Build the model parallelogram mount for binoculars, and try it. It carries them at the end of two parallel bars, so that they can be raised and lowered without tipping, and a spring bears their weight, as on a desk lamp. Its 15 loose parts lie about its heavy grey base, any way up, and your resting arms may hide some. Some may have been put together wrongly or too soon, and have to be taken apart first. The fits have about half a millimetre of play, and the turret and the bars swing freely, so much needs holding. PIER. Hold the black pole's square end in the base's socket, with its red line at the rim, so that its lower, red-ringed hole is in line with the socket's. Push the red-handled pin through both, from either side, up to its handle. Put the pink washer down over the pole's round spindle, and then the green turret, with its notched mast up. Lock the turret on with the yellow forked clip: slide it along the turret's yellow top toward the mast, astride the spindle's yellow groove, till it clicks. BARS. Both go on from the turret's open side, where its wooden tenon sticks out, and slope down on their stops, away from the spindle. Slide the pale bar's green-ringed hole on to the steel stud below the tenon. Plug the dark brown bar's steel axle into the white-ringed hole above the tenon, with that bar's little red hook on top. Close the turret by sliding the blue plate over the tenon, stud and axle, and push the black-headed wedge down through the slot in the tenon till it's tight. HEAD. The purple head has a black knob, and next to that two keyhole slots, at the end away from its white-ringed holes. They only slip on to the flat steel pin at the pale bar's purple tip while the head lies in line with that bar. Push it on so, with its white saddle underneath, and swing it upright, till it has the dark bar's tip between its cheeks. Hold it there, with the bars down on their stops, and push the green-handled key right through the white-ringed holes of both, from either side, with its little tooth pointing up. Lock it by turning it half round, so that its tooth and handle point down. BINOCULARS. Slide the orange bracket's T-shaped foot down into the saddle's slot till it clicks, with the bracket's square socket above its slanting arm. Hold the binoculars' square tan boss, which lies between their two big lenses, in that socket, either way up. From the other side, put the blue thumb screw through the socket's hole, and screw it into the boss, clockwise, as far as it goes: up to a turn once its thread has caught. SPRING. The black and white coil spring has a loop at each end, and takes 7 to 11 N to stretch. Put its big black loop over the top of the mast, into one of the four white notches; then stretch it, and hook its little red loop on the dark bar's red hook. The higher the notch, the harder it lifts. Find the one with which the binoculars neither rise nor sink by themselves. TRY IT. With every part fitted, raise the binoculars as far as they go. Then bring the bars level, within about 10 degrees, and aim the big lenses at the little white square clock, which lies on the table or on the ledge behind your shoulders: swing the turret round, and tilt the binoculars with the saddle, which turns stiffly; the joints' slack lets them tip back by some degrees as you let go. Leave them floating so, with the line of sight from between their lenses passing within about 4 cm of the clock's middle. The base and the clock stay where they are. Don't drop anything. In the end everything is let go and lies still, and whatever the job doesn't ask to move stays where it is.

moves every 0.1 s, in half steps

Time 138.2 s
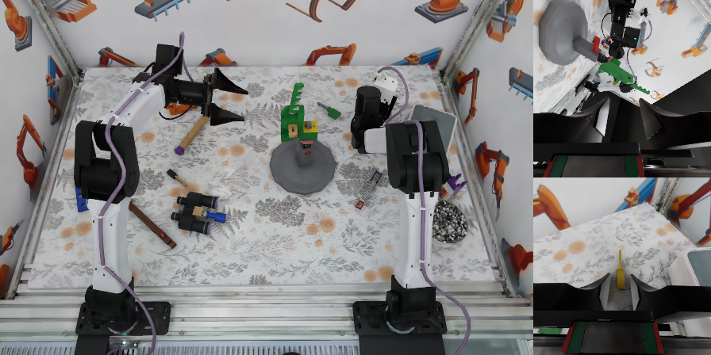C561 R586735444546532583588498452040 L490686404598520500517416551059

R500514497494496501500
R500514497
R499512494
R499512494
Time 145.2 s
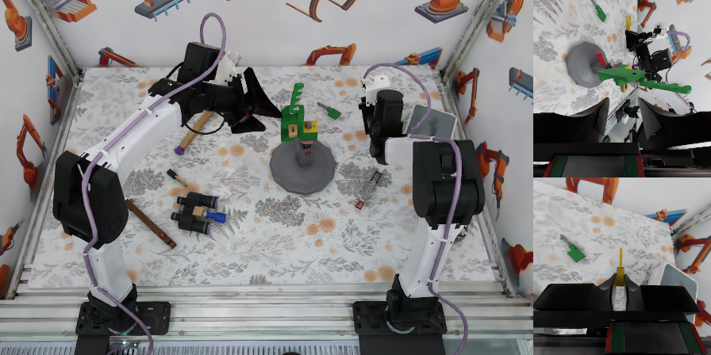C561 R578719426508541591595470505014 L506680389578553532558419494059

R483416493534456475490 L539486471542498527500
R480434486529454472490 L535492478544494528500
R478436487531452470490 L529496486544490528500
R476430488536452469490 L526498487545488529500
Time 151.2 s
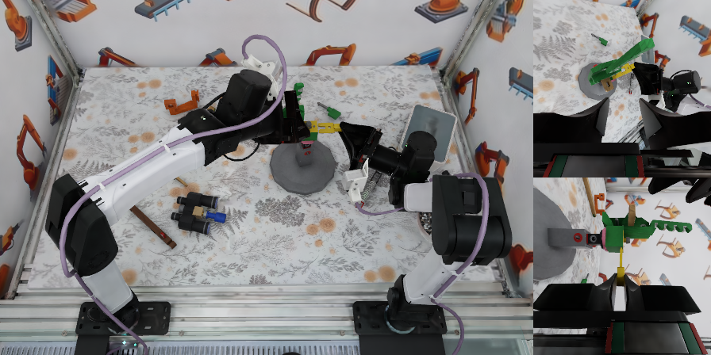C561 R545693394413504549497400503014 L518677380561553559578448465059

R501492506
R502496501
hold
hold
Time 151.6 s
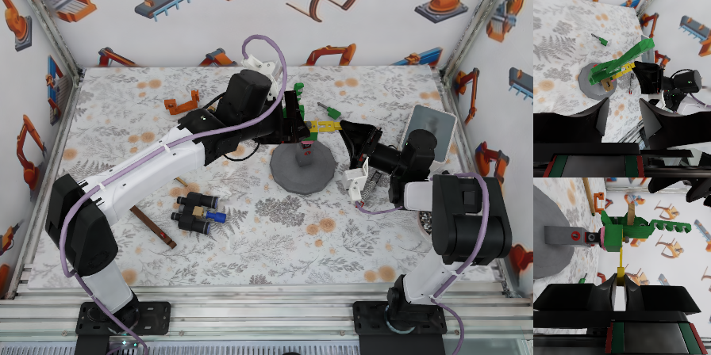C561 R545693394413504549496400501014 L518677380561553559578448465059

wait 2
R500494500
R500492500
R500492500
R500492500
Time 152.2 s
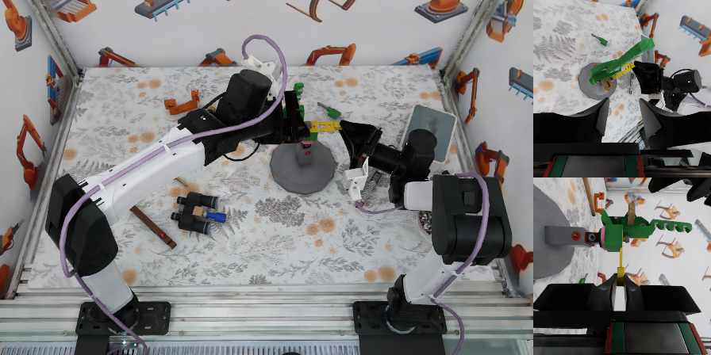C561 R545693394413504548496400502014 L518677380561553559578448465059

R500492500
R500492500
R500492500
R501492498
R501492498
R501494498
R498494499
hold
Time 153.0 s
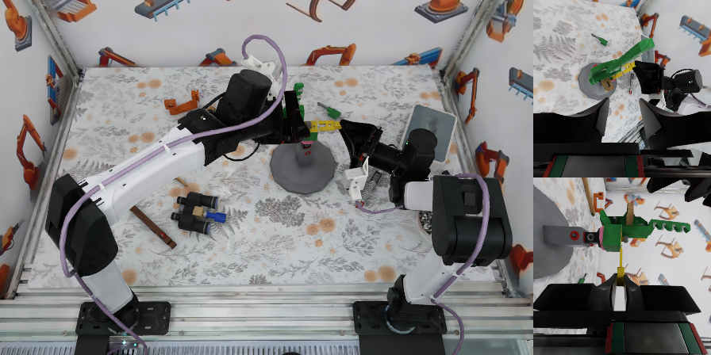C561 R545692394413504549496400501014 L518677380561553559578448465059

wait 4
R497500500
R493500500
R490500500
R488500499
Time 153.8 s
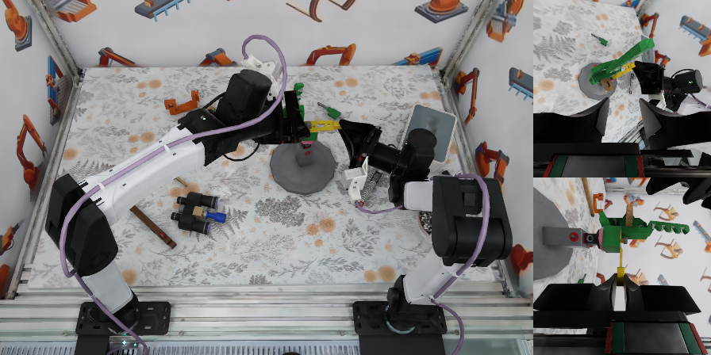C561 R544692394412504548496400501014 L518677380561553559578448465059

R492502501
R494500501
hold
hold
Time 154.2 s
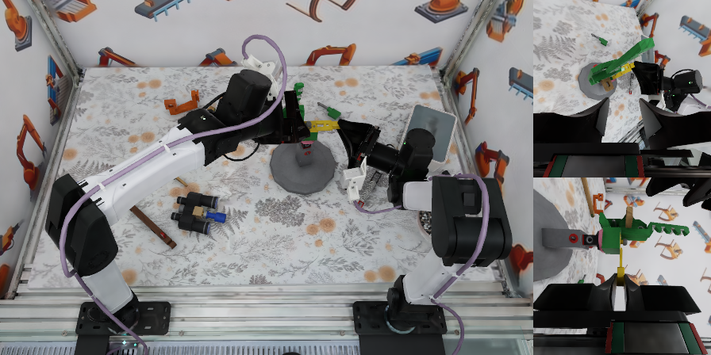C561 R544692394412504548496400501014 L518677380561553559578448465059

hold
hold
hold
hold
hold
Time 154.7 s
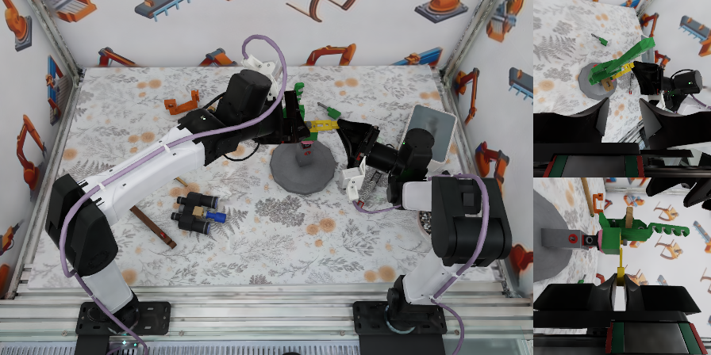C561 R543692394413504548496400501014 L518677380561553559578448465059

hold
R496502499
R490502498
R485502497
R482502497
R485502497
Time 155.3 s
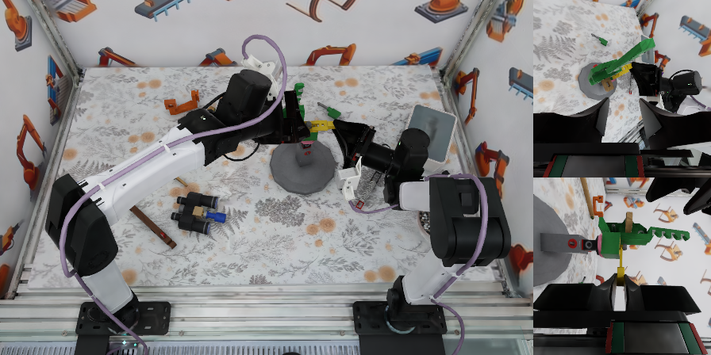C561 R540692394412504548496400501014 L518677380561553559578448465059

R485502497499500502490
R491502499
hold
hold
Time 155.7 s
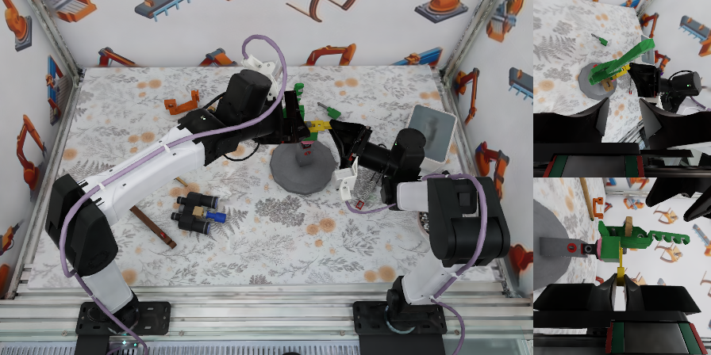C561 R539692394412504547496400501014 L518677380561553559578448465059

hold
hold
hold
hold
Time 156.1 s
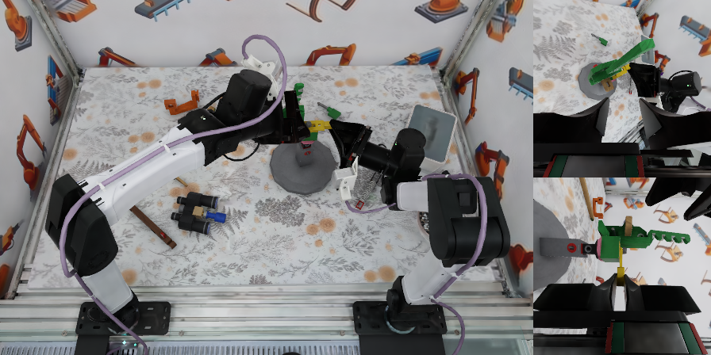C561 R539692394412504548496400501014 L518677380561553559578448465059

hold
hold
hold
hold
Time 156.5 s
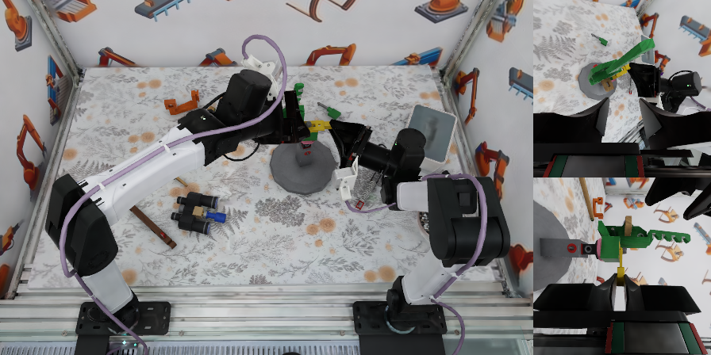C561 R539692394412504548497400502014 L518677380561553559578448465059

hold
hold
hold
hold
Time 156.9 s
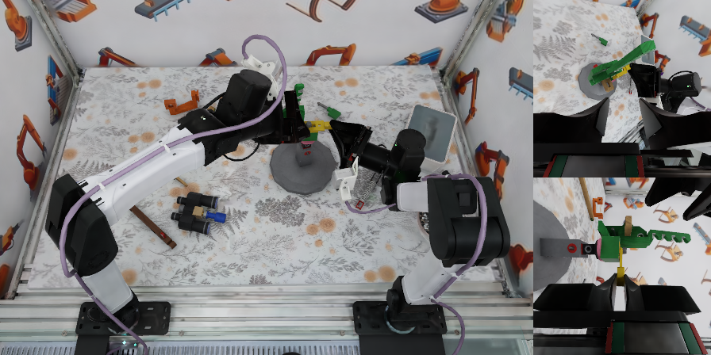C561 R539692394412504548497400501014 L518677380561553559578448465059

hold
R496502499503498500490
R490502500
R487502501
R483502500501496498490
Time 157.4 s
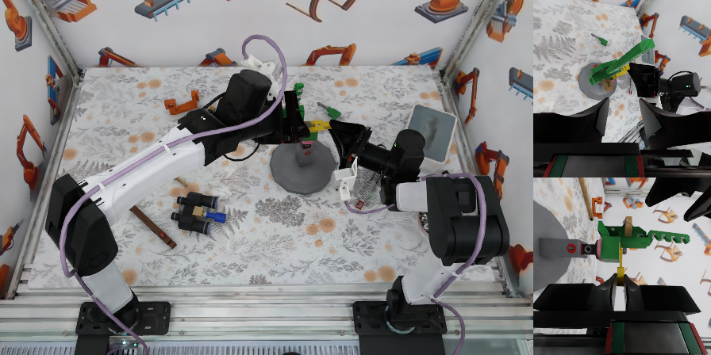C561 R538692394412503548497400501014 L518677380561553559578448465059

R481502499
R478502500501494498490
R476502496501492498490
R473502493501490498490
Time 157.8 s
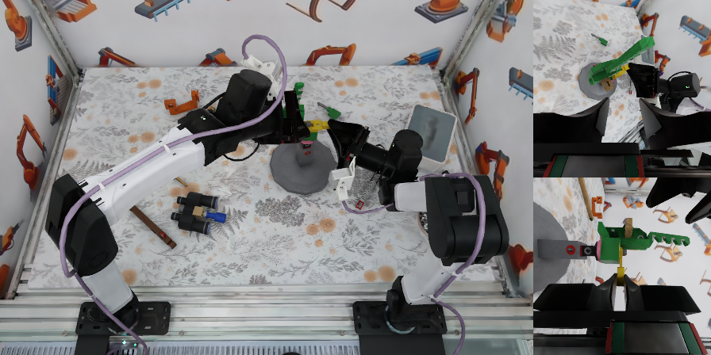C561 R538692394413503548497400500014 L518677380561553559578448465059

R472502491501488498490
R472502488500486500490
R469502485500484500490
R468502483500482500490
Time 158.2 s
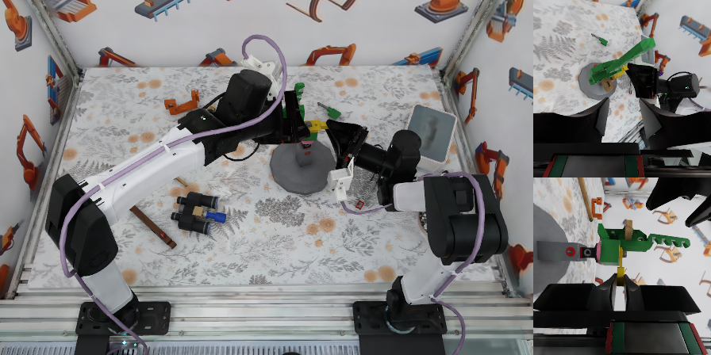C561 R537692394412503548497400500014 L518677380561553559578448465059

R470502484500482500490
R473500483500484500490
R478500487500486500490
R478500487498486499490
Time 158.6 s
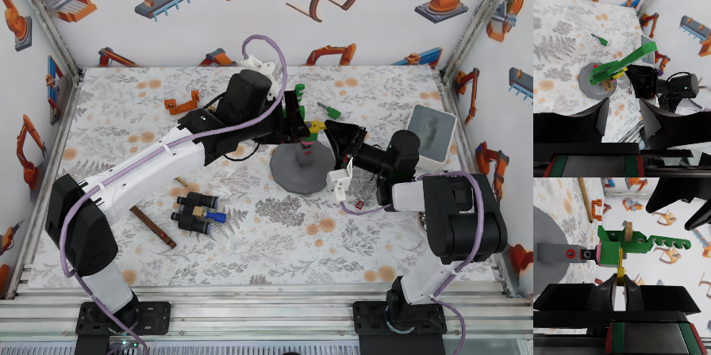C561 R536692394412503547497400499014 L518677380561553559578448465059

R478500487498486499490
R478500487498486499490
R478500487498486499490
R478500487498486499490
R479500488498486499490
R480500486500486500490
R480500486500488500490
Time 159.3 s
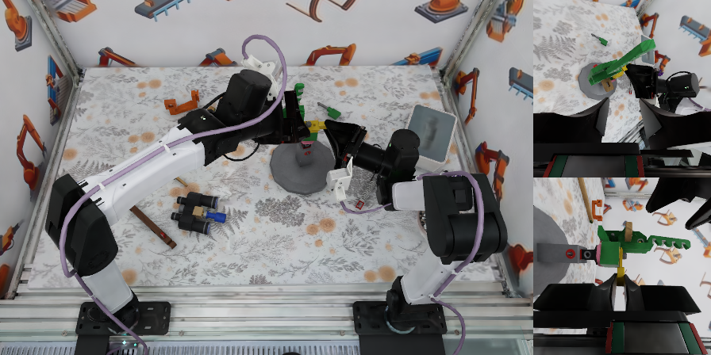C561 R536692394412503547497400500014 L518677380561553559578448465059

R480500486500488500490
R480500486500488500490
R481500485500488500490
R480500486500488500490
R480500486500488500490
R480500486500488500490
R489500492500492500490
R497500498500498500490
R497500498500498500514
R495500497500498500514
R495500497500498500512
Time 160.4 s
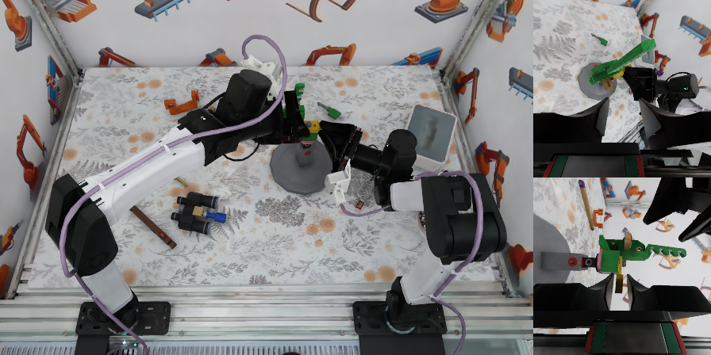C561 R533692392409503542497400500026 L518677380561553559578448465059

R516500511500510500500
R523500516500512500500
R522502518500512500500
R530500513500512500500
R536500508500512500500
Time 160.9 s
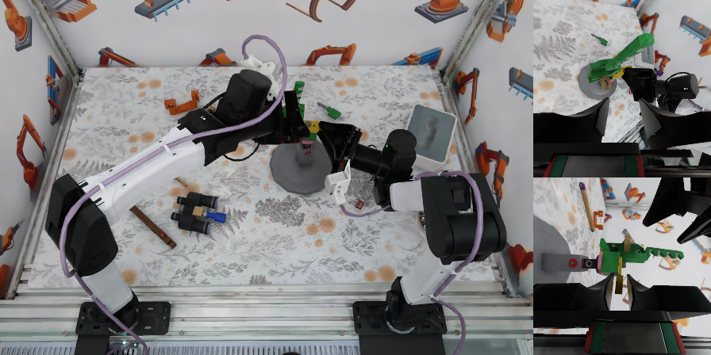C561 R532692392409503541497400500027 L518677380561553559578448465059

R540500501500510500500
R544500497500510500500
R542500488500508500500
R541500483500506500500
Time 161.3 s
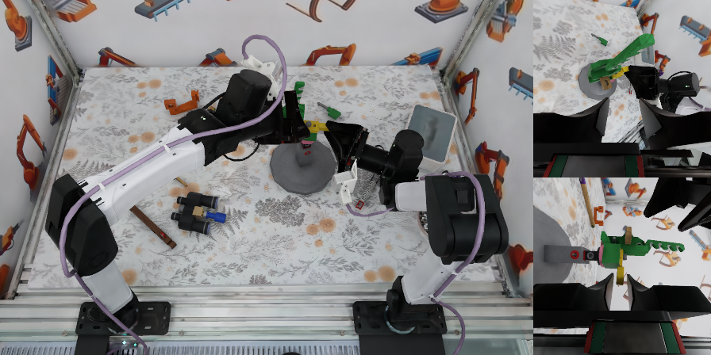C561 R537692392409503542497400500027 L518677380561553559578448465059

R537498482500506500500
R533496484500506500500
R530498485500506500500
R532500486500506500500
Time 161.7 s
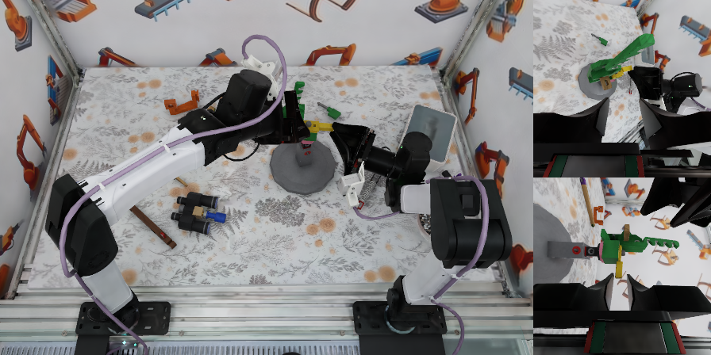C561 R540691390409503542497400500027 L518677380561553559578448465059

R532504486500506500500
R529502486500508500500
R524500487500508500500
R519498491500508500500
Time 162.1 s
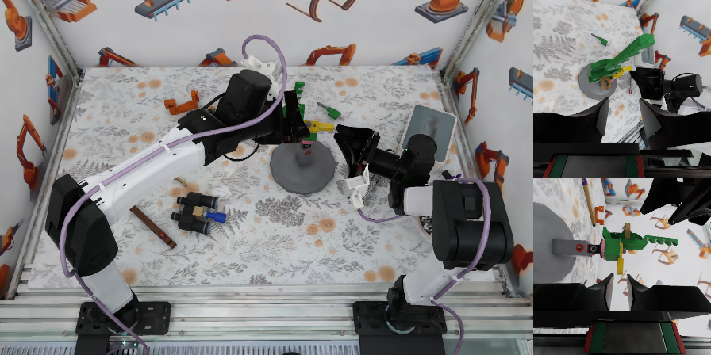C561 R542691389409503542497400500027 L518677380561553559578448465059

R518498495500508500500
R518502495500508500500
R518502495500508500500
R517502497500508500500
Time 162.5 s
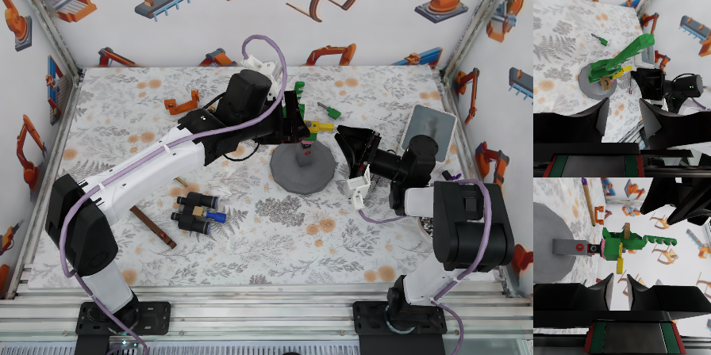C561 R543692388409503542497400500027 L518677380561553559578448465059

R514500498500506500500
R509498501
R506500502
R503502502
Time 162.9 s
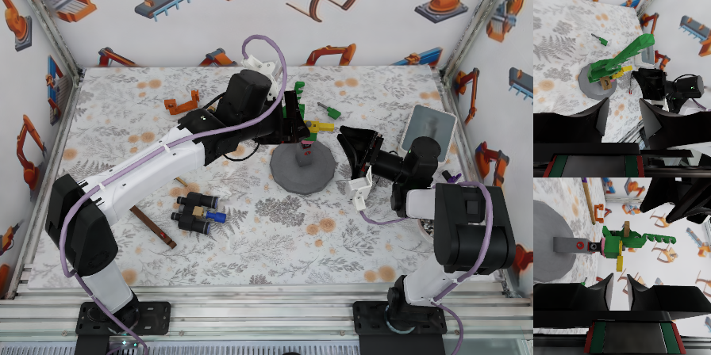C561 R544691388410502543497400500027 L518677380561553559578448465059

hold
hold
hold
R509504501484502501533 L479516512500500500481
R515506503471504504533 L456530525502500501481
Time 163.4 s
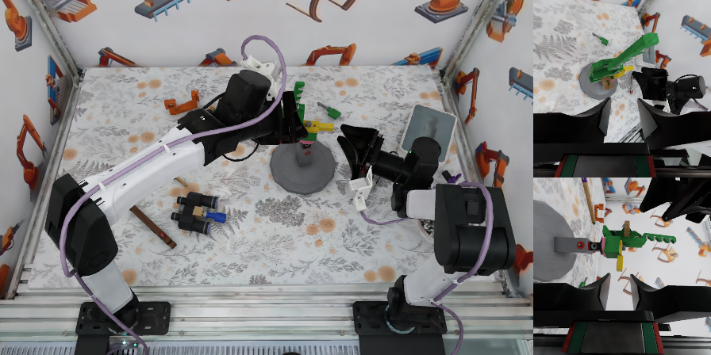C561 R545691388410503544497400501049 L516679381560554559579449467047

R513508502471502504520 L458528525502502501488
R511508505465500505500 L456514528508504499500
R510508507461500507500 L459500527515510496500
R511502508458500507500 L451506529517510497500
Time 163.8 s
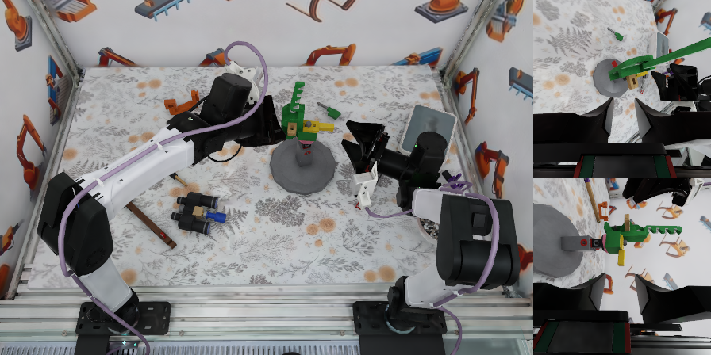C561 R547691388412507546499401513059 L505687385556558559582450471041

R509496504455498508500 L442510535517510500500
R508496503453498508500 L442508535520510502500
R505496496452496510500 L444506532522512503500
R503496492450496509500 L444506532524514504500
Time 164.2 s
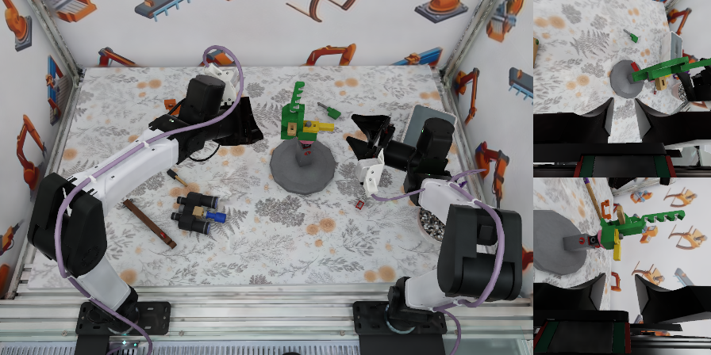C561 R550689390413513547501404529059 L493694390553559561584454471041

R501494491450496509500 L444506534525514506500
R500488490453494508500 L444508534525514506500
R498488486453494508500 L443510536526514508500
R497486483453494508500 L445512537528514509500
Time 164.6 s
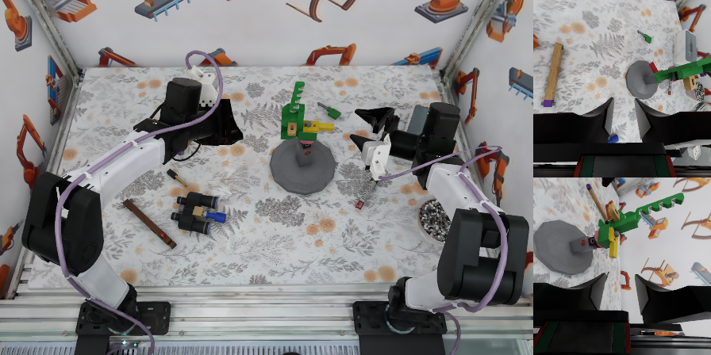C561 R552686391413520545504412547059 L481700395551558563586460468041

R495486482453494508500 L445512540529514511500
R494486484453496508500 L449518542530514513500
R493490485453496508500 L449524545527514517500
R493498485451496507500 L451532549526514518500
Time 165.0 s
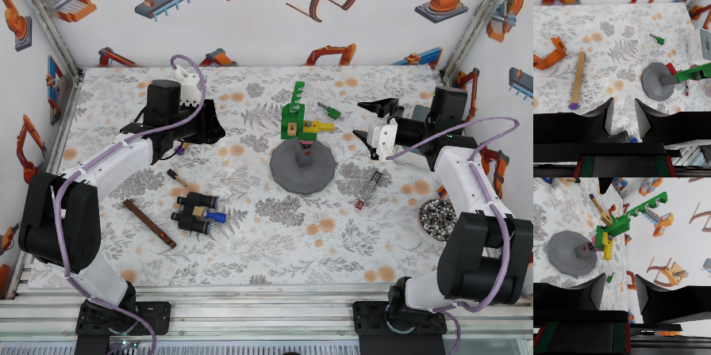C561 R552680391413525542505420559059 L470703401548555568588469464041

R491504489448498508500 L453546553523512519500
R489508488447498507500 L453562553520512521500
R486506488448498505500 L456568552518512523500
R482506487448498505500 L458566556521512522500
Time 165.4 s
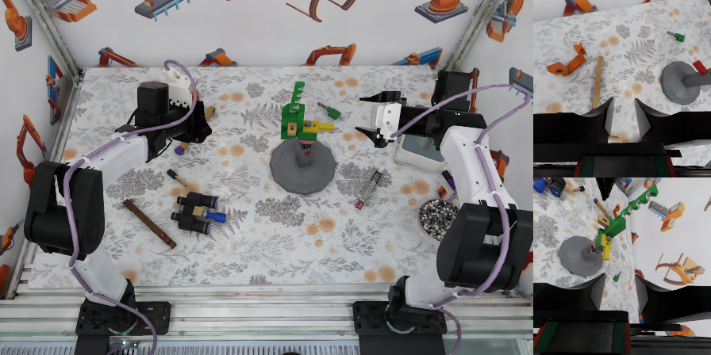C561 R553677392413531539507429571059 L461710407544555571590479461041

R480508486448498505500 L460564560521512522500
R474510484445498505500 L462564561521512522500
R469514485439498506500 L465566564520512524500
R463518486437500507500 L467562568523512523500
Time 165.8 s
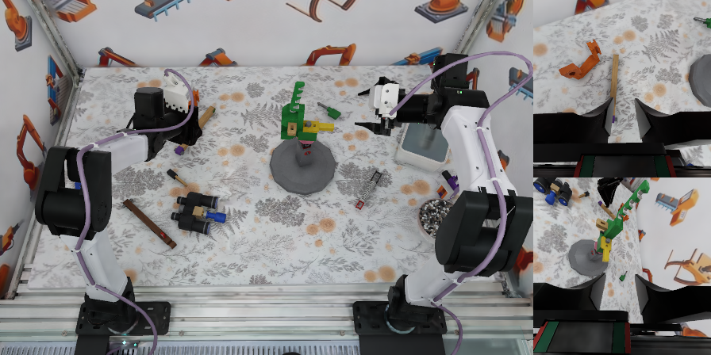C561 R551675393414538534507443582059 L453723415538556573591492459041

R465522483444500507500 L480542560521512519500
R461528483441502505500 L492512550521510512500
R456532486436502504500 L503486541520508507500
R446540494433502505500 L506480536517506504500
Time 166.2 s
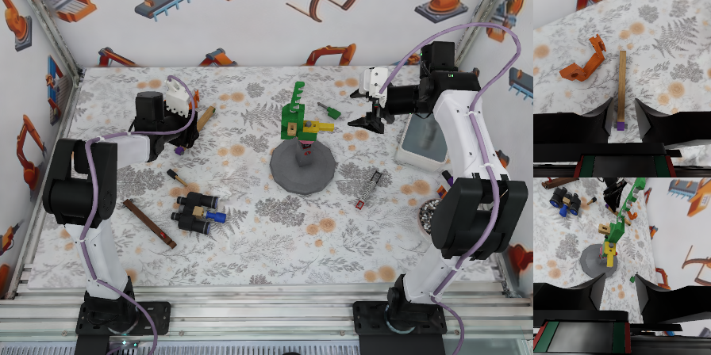C561 R547677394414544527508461592059 L450728418537556574590498457041

R444550493434502503500 L505486531513506502500
R453550487440502502500 L506490526510506502500
R460542487450502502500 L506492523510506502500
R466534486459502503500 L505496521509504501500
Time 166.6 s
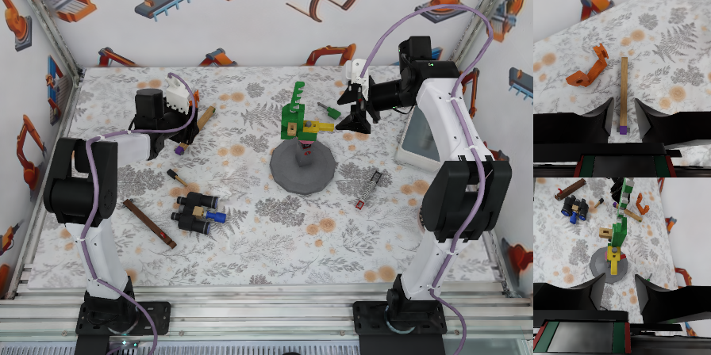C561 R542683395415550519510480597059 L450726420537553576590501456041

R468532487463502504500 L505500511504504501500
R469528488468500504500 L504502505
R471526492471500504500
R471524492473498503500
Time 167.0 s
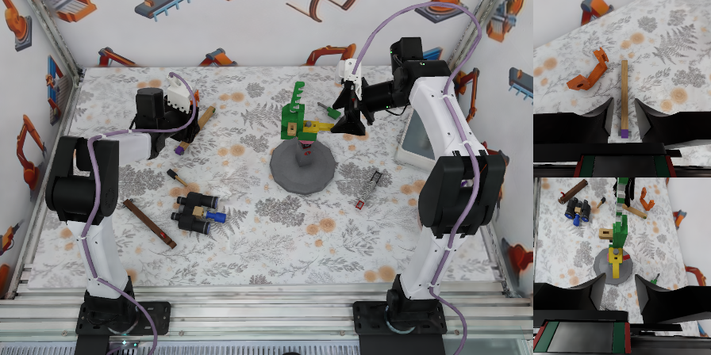C561 R540686395416552516511487599059 L451726422538552576589502454041

R471524492473498503500
R470524491475498504500
R474520489475498504500
R479514488479498505500
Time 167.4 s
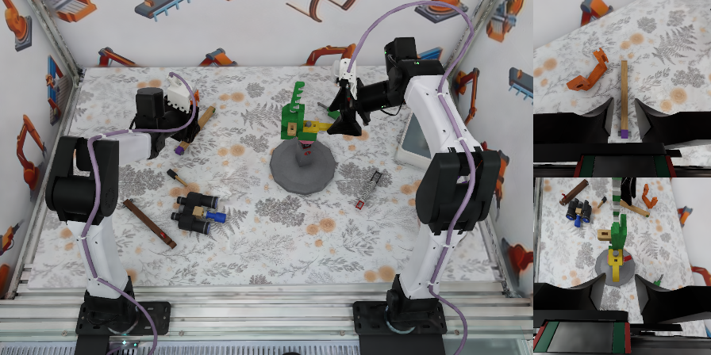C561 R538688396416552514511491599059 L451726422538552576589502454041

R481512489482498505500
R482510487482496505500
R482510487482496505500
R482510487483496503500
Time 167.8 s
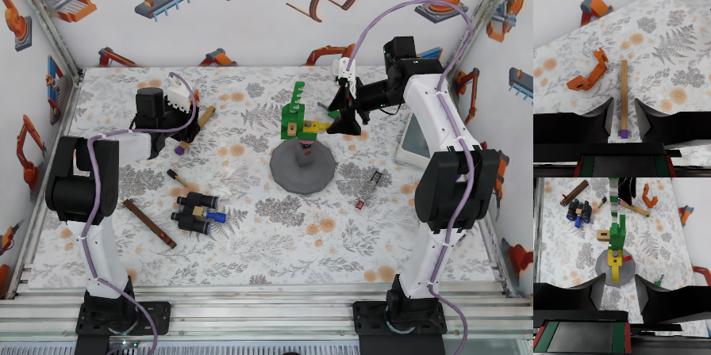C561 R537688396416553513511493599059 L451726422538552576589502454041

R485512487485496504500
R488506486488498504500
R493498493494500505500
R495494497
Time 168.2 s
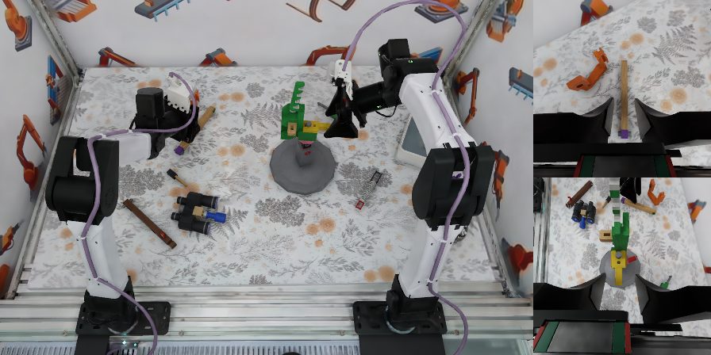C561 R536690394416553509511500599059 L451726422538552576589502454041

R496494499
R497496500
hold
hold
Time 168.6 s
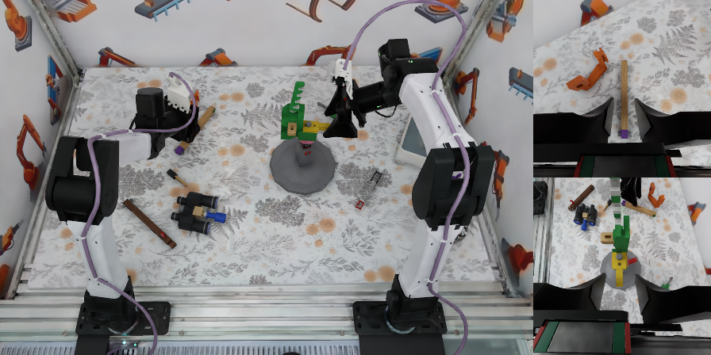C561 R536690394415552509511500599059 L451726422538552576589502454041

hold
hold
L508514510
L514526522
L512524521
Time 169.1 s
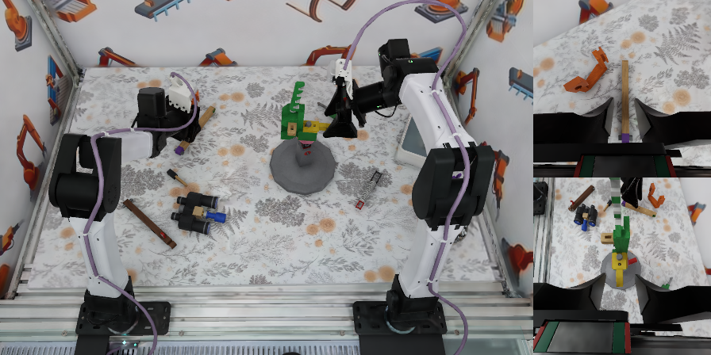C561 R535690394415551509511500599059 L451729423538553576589501454041

L514520522501500498500
L514508525507500497500
L518504530507502497500
L518502523507502497500
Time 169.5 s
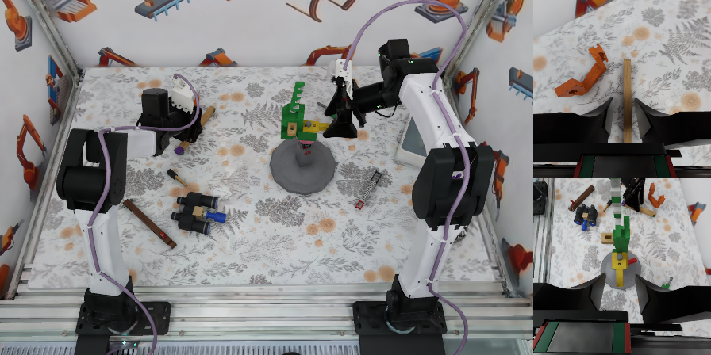C561 R535690394415551509511501599059 L452733426538554575589501454041

L521500519507502497500
L520498517507502497500
L520498517507502497500
L520498517505500496500
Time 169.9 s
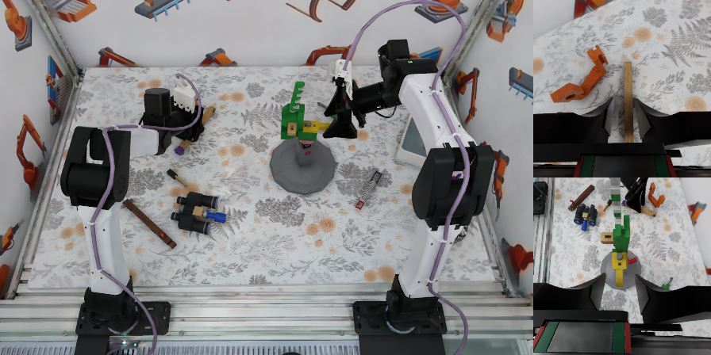C561 R535690394415551509511501599059 L452734428538554575589501454041

L520500517
L522500518
L519498511
L517498504
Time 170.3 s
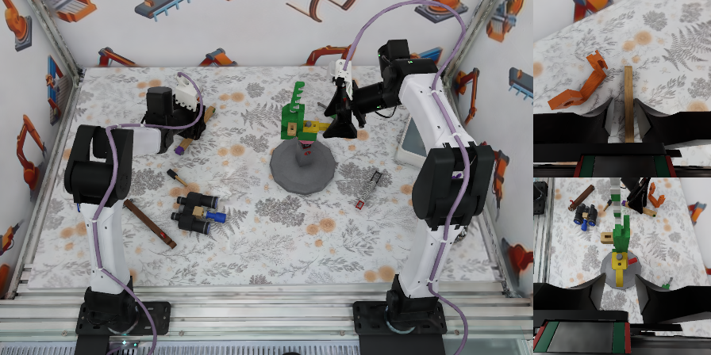C561 R535690394415551509511500599059 L453735430539552576589501454041

L513498502
L513498502
L513498502
L510498502
L506498502
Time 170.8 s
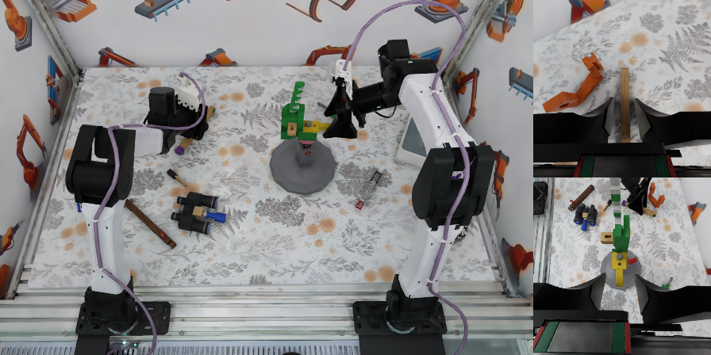C561 R535690394415551509511500599059 L455735430540552576588500453041

hold
L496498502
L494500501
L496502499
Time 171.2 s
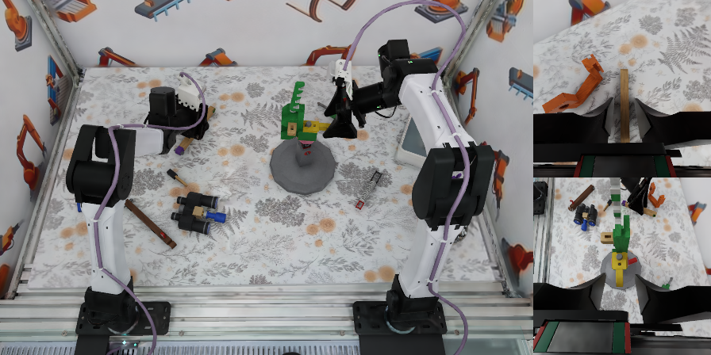C561 R535690394415551509511500599059 L456735430540551576589500453041

L496502499
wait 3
L498502499499500502460
L498502499499500502460
L498502499499500502478
